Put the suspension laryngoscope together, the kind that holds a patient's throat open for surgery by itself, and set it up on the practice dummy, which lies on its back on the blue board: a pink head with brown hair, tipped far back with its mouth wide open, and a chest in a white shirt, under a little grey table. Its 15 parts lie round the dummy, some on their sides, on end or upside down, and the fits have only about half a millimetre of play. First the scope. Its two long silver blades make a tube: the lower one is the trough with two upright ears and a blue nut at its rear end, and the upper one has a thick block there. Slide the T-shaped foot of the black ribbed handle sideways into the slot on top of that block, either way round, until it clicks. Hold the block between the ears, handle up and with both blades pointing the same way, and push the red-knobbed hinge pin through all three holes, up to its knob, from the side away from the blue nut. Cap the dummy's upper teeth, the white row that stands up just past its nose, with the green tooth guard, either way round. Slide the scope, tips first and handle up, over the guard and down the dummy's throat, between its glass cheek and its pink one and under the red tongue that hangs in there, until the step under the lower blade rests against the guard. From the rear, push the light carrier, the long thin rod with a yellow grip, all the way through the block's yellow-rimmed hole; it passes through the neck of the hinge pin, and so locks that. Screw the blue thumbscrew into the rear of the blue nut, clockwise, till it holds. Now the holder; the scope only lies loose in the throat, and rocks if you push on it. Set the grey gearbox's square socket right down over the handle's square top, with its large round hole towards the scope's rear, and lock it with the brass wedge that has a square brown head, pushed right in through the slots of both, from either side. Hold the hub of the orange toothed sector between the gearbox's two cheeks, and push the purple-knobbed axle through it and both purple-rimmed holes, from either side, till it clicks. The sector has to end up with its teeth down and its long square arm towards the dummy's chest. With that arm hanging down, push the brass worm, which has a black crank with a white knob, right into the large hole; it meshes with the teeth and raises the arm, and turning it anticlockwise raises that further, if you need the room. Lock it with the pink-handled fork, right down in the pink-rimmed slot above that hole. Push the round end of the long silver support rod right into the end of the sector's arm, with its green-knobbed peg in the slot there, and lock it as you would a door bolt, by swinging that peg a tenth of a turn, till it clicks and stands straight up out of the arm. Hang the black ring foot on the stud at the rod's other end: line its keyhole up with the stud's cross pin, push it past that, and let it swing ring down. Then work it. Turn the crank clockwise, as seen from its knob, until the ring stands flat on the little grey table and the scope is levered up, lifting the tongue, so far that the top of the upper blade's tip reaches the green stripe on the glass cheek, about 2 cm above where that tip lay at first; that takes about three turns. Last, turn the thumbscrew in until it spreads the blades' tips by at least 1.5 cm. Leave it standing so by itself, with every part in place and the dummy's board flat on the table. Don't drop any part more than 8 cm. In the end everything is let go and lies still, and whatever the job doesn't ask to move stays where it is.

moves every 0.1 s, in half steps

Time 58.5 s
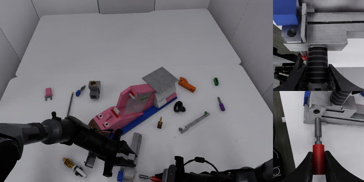C551 R514662293434570528519480596015 L497652304577562484519502598024

R490500501
R492504501
R490504501
R494504502
R498504500
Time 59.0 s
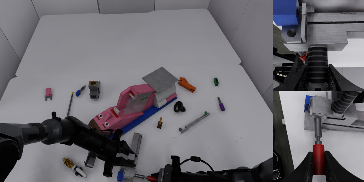C551 R511662293434569528519480596015 L497652304577562484519502598024

R502506500
R502506500
R502504500
R502504500
R502504500
hold
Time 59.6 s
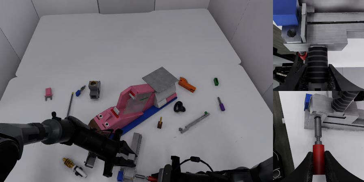C551 R512662293434570528519480596015 L497652304577562484519502598024

hold
hold
hold
R502500500
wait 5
R496500502
R490500501
R490500503
R494500502
hold
